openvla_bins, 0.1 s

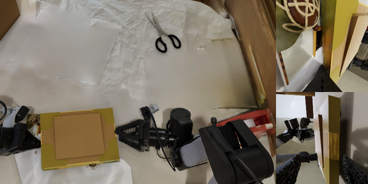R -52 130 834, -99 -7 11, 7 45 89, 70. L -295 153 805, 63 29 72, 77 -36 -53, 0. Camera 857, 16 -44 -89

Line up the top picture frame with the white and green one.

127 127 129 129 128 126 190 128 128 128 128 128 128 0
